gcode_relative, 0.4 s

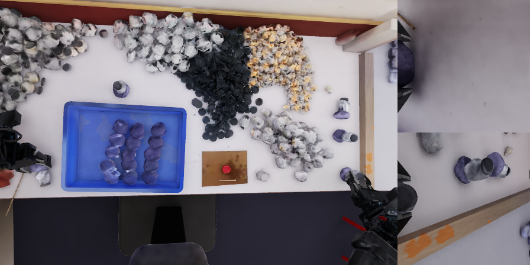R 139 -699 51, 68 -12 -73, -17 -98 0, 39. L 187 432 16, -47 -12 -87, 25 -97 0, 59. Camera 322 -5 854, -2 -12 -99, 0 -99 12

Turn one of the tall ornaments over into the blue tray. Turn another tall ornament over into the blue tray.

T1 G91 G1 X-0.4 Y0.6 Z30.4 A0.0 B-0.1 C0.0 S31.3
T2 G91 G1 X0.0 Y-1.1 Z28.3 A0.1 B0.0 C-0.1 S50.9
